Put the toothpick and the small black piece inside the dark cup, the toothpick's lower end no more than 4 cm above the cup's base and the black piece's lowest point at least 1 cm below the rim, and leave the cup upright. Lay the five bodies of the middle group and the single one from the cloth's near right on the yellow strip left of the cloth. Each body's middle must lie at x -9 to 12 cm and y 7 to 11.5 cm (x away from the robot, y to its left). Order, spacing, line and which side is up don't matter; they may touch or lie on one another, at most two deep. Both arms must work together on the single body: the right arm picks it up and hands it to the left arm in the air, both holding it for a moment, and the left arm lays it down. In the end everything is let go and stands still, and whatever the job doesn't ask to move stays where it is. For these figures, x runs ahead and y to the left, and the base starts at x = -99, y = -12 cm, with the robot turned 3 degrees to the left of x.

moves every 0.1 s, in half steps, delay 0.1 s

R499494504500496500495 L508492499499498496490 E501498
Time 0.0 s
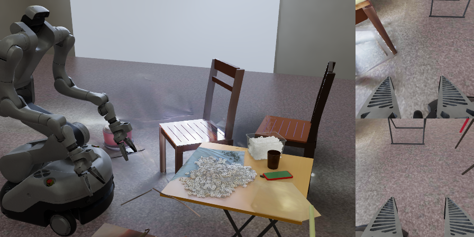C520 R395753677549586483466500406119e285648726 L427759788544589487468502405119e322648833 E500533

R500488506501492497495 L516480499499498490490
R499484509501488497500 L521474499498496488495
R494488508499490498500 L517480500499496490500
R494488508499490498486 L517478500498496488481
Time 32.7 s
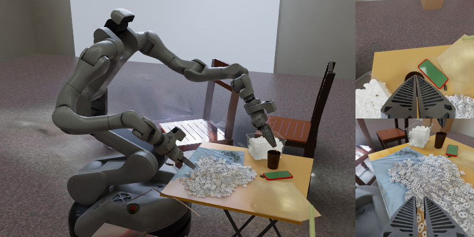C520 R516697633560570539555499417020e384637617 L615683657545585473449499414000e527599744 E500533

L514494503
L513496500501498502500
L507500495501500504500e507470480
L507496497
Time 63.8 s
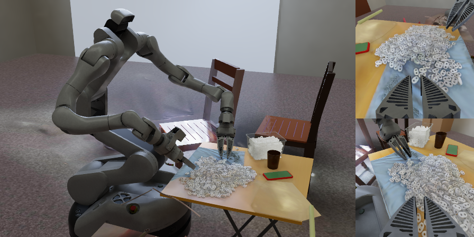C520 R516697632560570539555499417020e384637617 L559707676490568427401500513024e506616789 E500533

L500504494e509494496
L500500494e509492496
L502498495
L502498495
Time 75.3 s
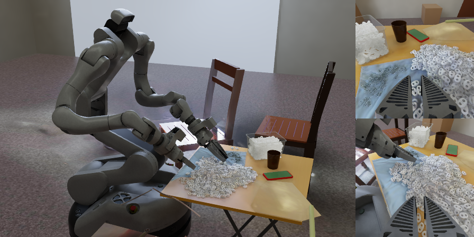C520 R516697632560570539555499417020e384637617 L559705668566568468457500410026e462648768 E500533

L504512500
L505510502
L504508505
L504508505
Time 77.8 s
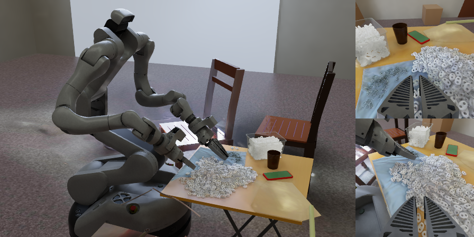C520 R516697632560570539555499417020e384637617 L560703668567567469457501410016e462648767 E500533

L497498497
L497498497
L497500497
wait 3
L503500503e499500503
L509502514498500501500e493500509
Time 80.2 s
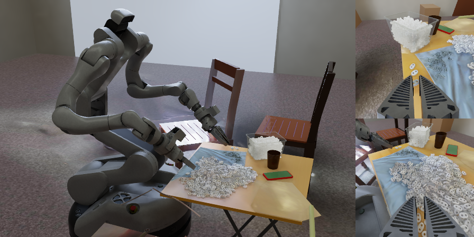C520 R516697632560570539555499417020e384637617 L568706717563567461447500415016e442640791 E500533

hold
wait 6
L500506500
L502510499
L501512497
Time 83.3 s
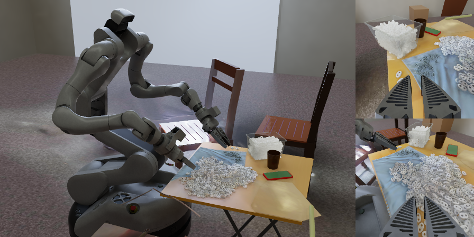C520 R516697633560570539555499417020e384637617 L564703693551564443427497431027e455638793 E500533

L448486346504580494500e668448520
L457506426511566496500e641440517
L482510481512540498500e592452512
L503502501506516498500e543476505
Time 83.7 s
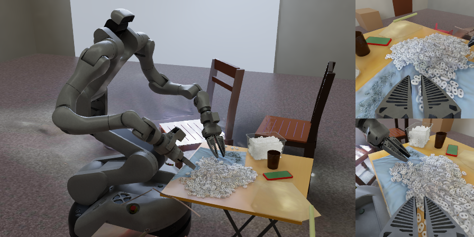C520 R516697633560570539555499417020e384637617 L553704672522567429404500470027e478631796 E500533

L504496500
hold
hold
L497500497
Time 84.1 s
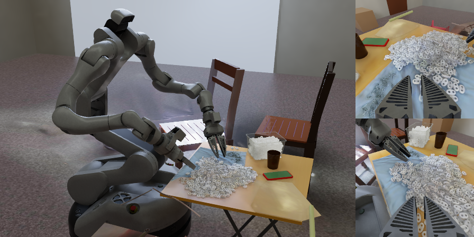C520 R516697633560570539555499417020e384637617 L554703672521567429404501472027e482629796 E500533

hold
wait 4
L497504499
L496510495
L498514494
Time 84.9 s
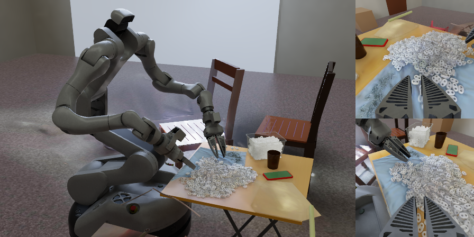C520 R516697633560570539555499417020e384637617 L553704672520567429404500473027e482629796 E500533

L502514495
L507512497
L508510499
L509508501
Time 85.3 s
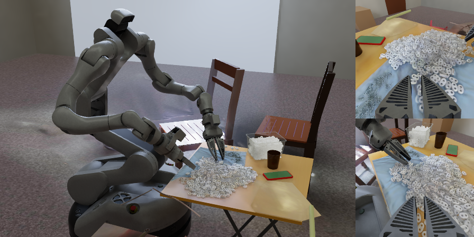C520 R516697633560570539555499417020e384637617 L552707671520567428404499473027e482630795 E500533

L507508502
L508506499
L507504497
L509500496
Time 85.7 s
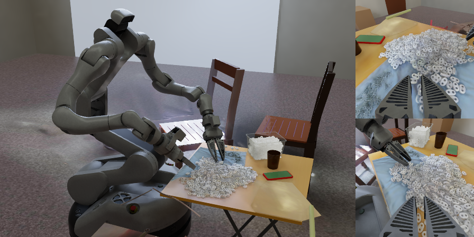C520 R516697633560570539555499417020e384637617 L552708670520567428404499473027e483630795 E500533

L507502497
L508504499
L507504502
L508504503
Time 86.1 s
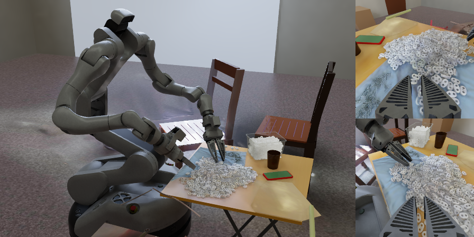C520 R516697633560570539555499417020e384637617 L553708670520567428404499473027e483630794 E500533

L505504502
L505504502502500499495
L505504502502500499495
L505502502502498499495
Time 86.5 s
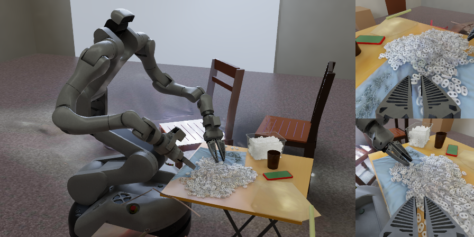C520 R516697633560570539555499417020e384637617 L553708669520567428404500473022e483630794 E500533

L503502503502498499495
L503504503502500499495
L503502503502500499495
L503502503500500500495
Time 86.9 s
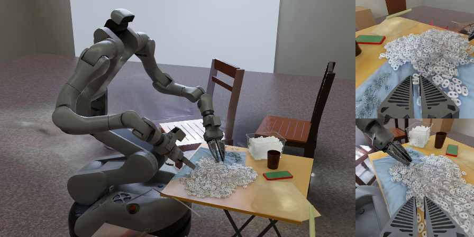C520 R516697633560570539555499417020e384637617 L554708670520567429404500473017e483630794 E500533

L501502502500500500495
L501502502500500500495
L501502502500500500508
L501494502
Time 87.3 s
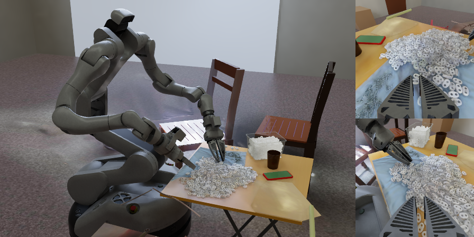C520 R516697633560570539555499417020e384637617 L554708670520567429404500473017e483630794 E500533

L501488502
L498478501
L497470497
L496468495
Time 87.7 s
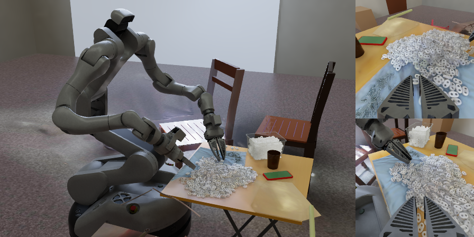C520 R516697633560570539555499417020e384637617 L554705670521568429404501472017e483630794 E500533

L494470496
L496468495
L496466495
L496464495
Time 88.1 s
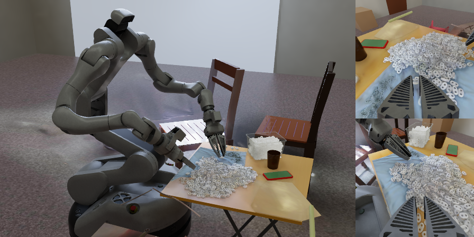C520 R516697633560570539555499417020e384637617 L554700671521568429404500472017e484629795 E500533

L496466495
L496478495
L495490493
L495494493
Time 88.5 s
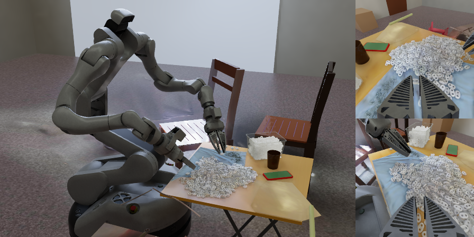C520 R516697633560570539555499417020e384637617 L554697671521568429404501472017e484628796 E500533

L496494495
L496494495
L495494493
L499496496
L497498497
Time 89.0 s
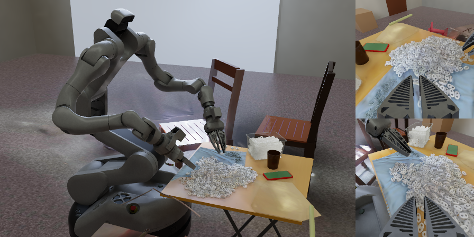C520 R516697633560570539555499417020e384637617 L554696670520567429404500472017e484628796 E500533

L497498499
hold
L506506517498498501500e492498507
L525518565496496501500e469494527
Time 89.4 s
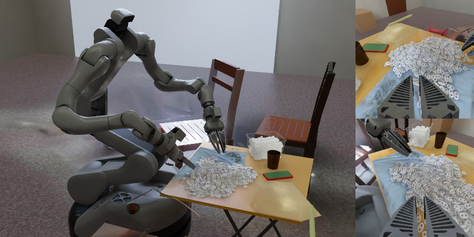C520 R516697633560570539555499417020e384637617 L555695671521567428404500472017e482628798 E500533

L535540632497492503500e442486550
L531558689501492502500e422476566
L507564716504496500500e418466567
L486556700508500499500e428464557
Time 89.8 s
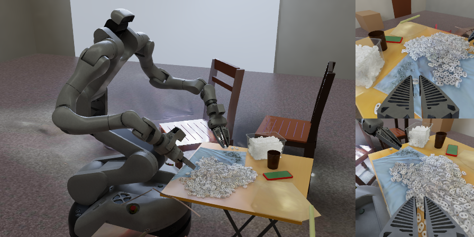C520 R516697632560570539555499417020e384637617 L563700703524564427405499468017e473624806 E500533

L475544638509502501500e454474537
L480528561505502502500e480488516
L490514519
L498506507
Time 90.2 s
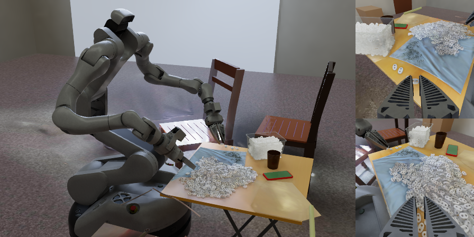C520 R516697633560570539555499417020e384637617 L560705719523567429405500469017e465620812 E500533

L500504504
L500504504
L500504504
L501504504
L501502504
hold
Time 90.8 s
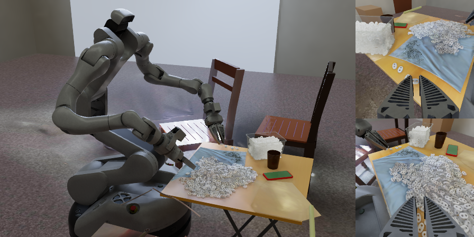C520 R516697633560570539555499417020e384637617 L560706720523567429405500469017e465620812 E500533

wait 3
L501504497
L501510497
L500512496
L503508497
L503506497
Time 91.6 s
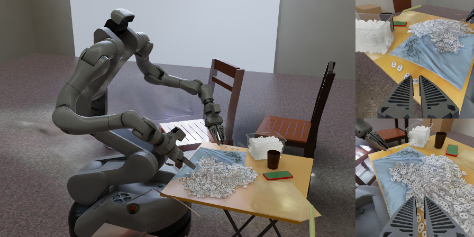C520 R516697633560570539555499417020e384637617 L559708720523567430405500469017e466620812 E500533

L503506497
L501504497500500500514
L502504499502500499510
L502504499502498499505
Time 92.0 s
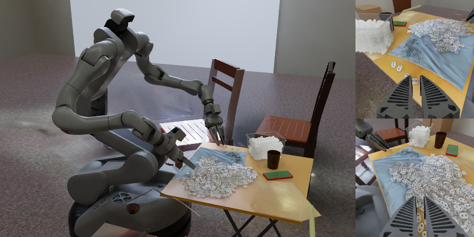C520 R516697633560570539555499417020e384637617 L560708720523567429405500470026e466621811 E500533

hold
hold
hold
L498496501
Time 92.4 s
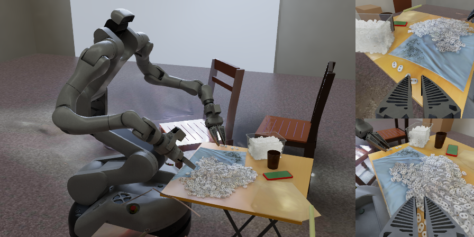C520 R516697633560570539555499417020e384637617 L560708720523567430405501469026e466621812 E500533

L498490501
L498484501
L500476500
L501482497
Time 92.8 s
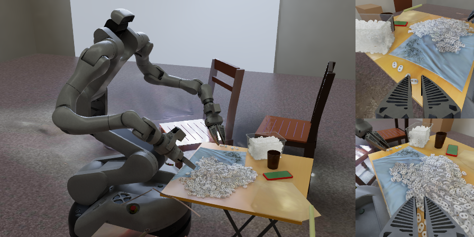C520 R516697633560570539555499417020e384637617 L560706720524568431405501468026e465620812 E500533

L499490496
L499494496
L499494496
L499494496
L499494496
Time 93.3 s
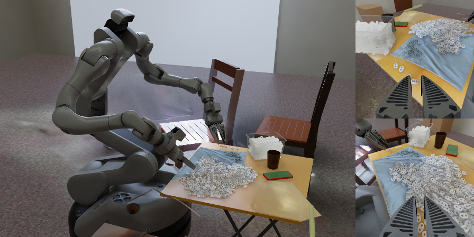C520 R516697633560570539555499417020e384637617 L560705720524568431405501468026e465620812 E500533

L499496496
L499496498
hold
hold
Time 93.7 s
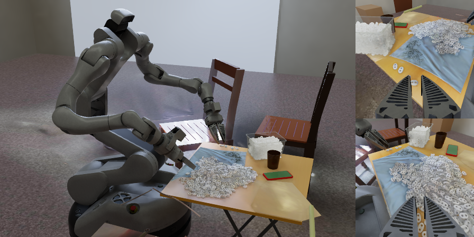C520 R516697633560570539555499417020e384637617 L560705720524568430405501468026e466620812 E500533

hold
L499500492498502501500e506502498
L499498468496506501500e518504491
L498496439494512500500e534510483
L499490413489516500500e550512475
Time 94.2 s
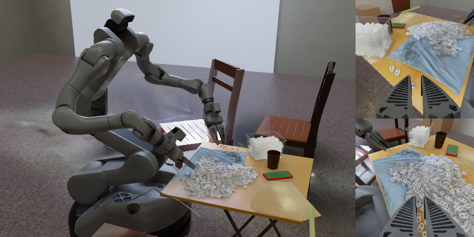C520 R516697633560570539555499417020e384637617 L558706714519566428404499473026e469621810 E500533

L499486396489520500500e563510468
L500482387489524498500e575506461
L501476382490526497500e584500456
L500476387492528497500e589492452
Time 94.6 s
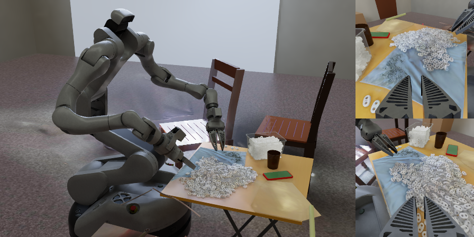C520 R516697633560570539555499417020e384637617 L553705691505561421401495490026e482622803 E500533

L502474397496528495500e592484450
L506476414498528494500e591474451
L511480432502526493500e587468452
L518484451503524492500e579462455
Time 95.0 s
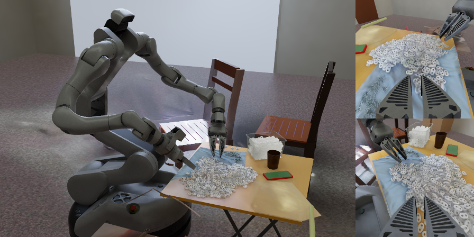C520 R516697633560570539555499417020e384637617 L548704673489560421401495511026e498619794 E500533

L521484466505520492500e571458461
L529486481507518491500e562456466
L534488494507514491500e553456469
L534490500505510492500e541462478
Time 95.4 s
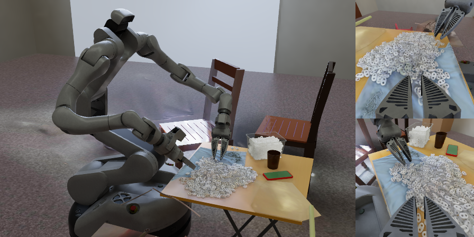C520 R516697633560570539555499417020e384637617 L549704669480565426403498524026e510612786 E500533

L529492504505506492500e529470485
L522492502502504495500e518480491
L515492501e509490495
L511496500
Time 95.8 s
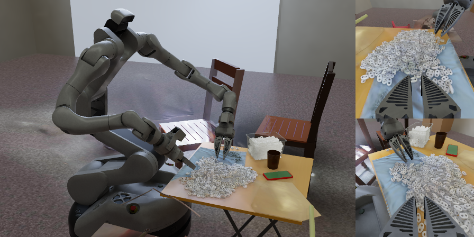C520 R516697633560570539555499417020e384637617 L553703669480567429404500527026e515608784 E500533

hold
hold
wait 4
L498506494
L496510491
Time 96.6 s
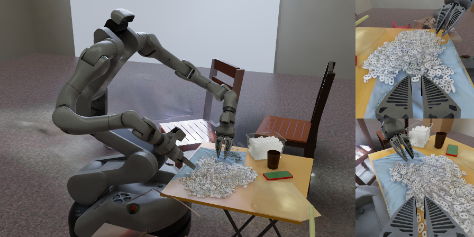C520 R516697633560570539555499417020e384637617 L553703669480567428404500527026e515608783 E500533

L499514492
L502516495
L504516499
L504514499
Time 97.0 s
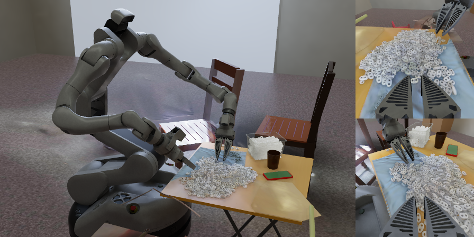C520 R516697633560570539555499417020e384637617 L552706668479566428404499528026e515609782 E500533

L504512499
L503510501
L501508497
L502508493
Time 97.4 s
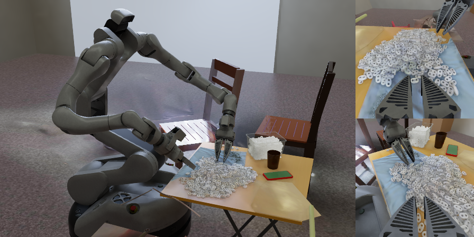C520 R516697633560570539555499417020e384637617 L552707667479566428404500528026e515609781 E500533

L501506491
L502506493
L504508499
L503508501
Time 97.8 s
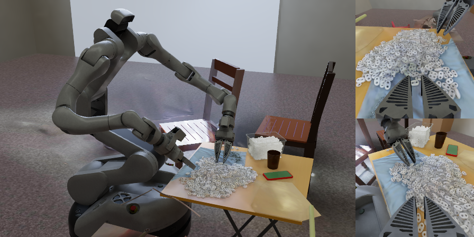C520 R516697633560570539555499417020e384637617 L552707665479566428404500528026e516610780 E500533

L503508503
L503508503
L503508503504500499495
L505506502503500497495
L505504502501500497495
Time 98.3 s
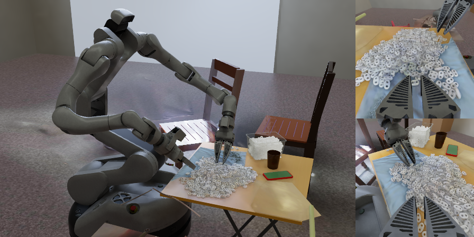C520 R516697633560570539555499417020e384637617 L552708665479567429404500528021e516610780 E500533

L503504503502500499495
L503502501502500499495
L503502501502500499495
L500502500500500500495
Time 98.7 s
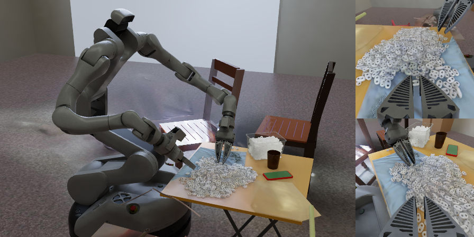C520 R516697633560570539555499417020e384637617 L552708666480567429404500528018e516610779 E500533

L500500500500500500495
L500494500500500500495
L500488500500500500495
L501478502500500500495
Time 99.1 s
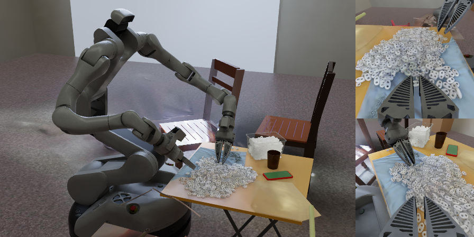C520 R516697633560570539555499417020e384637617 L552708665479568429404500528015e516609780 E500533

L503470501500498500508
L503466501
L500466500
L502466499
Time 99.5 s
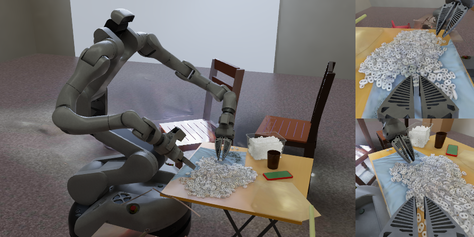C520 R516697633560570539555499417020e384637617 L552702666480568429404500528015e516607783 E500533

L502466499
L502466499
L502464499
L502464499
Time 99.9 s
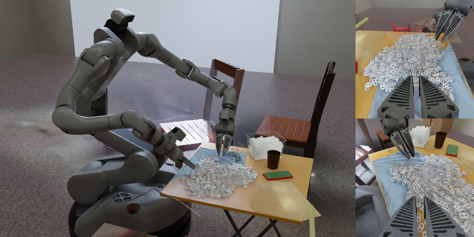C520 R516697633560570539555499417020e384637617 L552696666480568429404501527015e516605785 E500533

L500476500
L500490500
L498496501
L497496499
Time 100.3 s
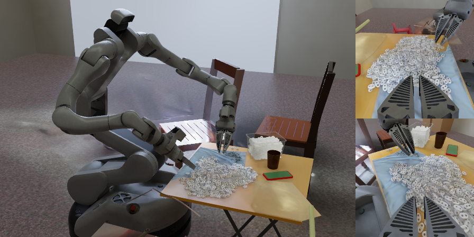C520 R516697633560570539555499417020e384637617 L552694666480568429404501527015e516604786 E500533

L499496498
L499496498
L500496500
hold
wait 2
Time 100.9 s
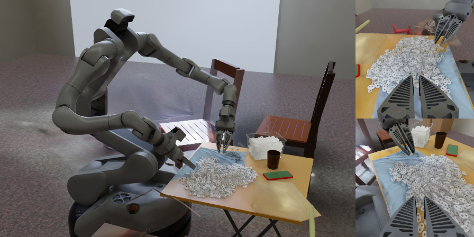C520 R516697633560570539555499417020e384637617 L552693666480568429404500527015e515604786 E500533

L498500501e496504501
L497502503496498501500e488512509
L489510511495494504500e475524518
L486516520493490505500e459536528
L481524535491486505500e444544538
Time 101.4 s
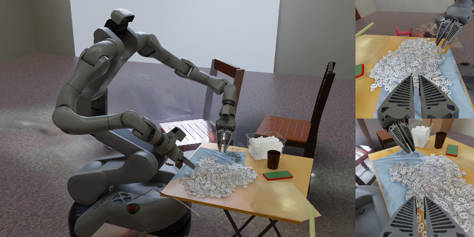C520 R516697633560570539555499417020e384637617 L554692667483564425403501522015e511608790 E500533

L479534551492482507500e430546546
L482542571496480506500e419544552
L485548591500478504500e412536555
L483552607501476504500e404526558
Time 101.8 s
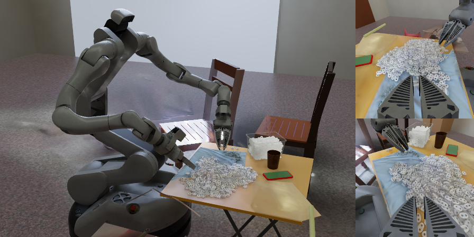C520 R516697633560570539555499417020e384637617 L555695680493560420400499507015e497614799 E500533

L479554621504476505500e402516558
L479552632508478503500e403506556
L478548634511480502500e410496551
L475540625511482502500e419488546
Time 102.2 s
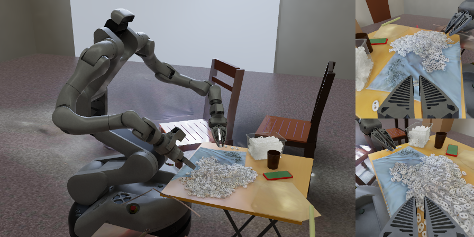C520 R516697633560570539555499417020e384637617 L556701705507562422401499490015e480616809 E500533

L473534609511486500500e433484538
L477528586511492500500e450486527
L484520553508496499500e470490516
L491510521e486496508
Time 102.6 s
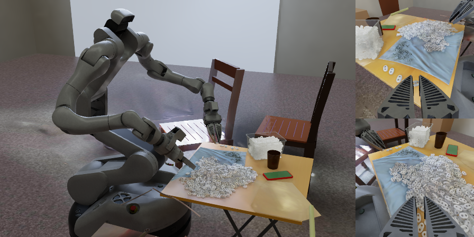C520 R516697633560570539555499417020e384637617 L553705722513567427402500483015e470614815 E500533

L494506507
L501502504
L501502504
hold
hold
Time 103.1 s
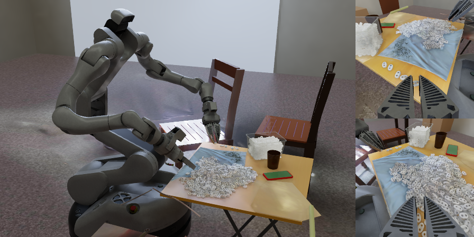C520 R516697633560570539555499417020e384637617 L552706723513567427402500483015e469613816 E500533

hold
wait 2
L502504499
L501510497
L501512497
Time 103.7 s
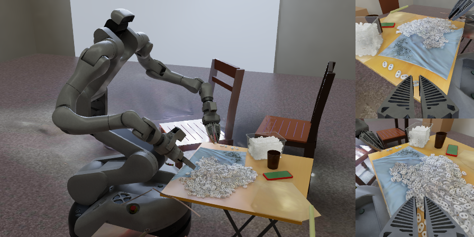C520 R516697633560570539555499417020e384637617 L552707723513567427401501483015e469613816 E500533

L504508499
L504506499
L502508499
L500506500501498502514
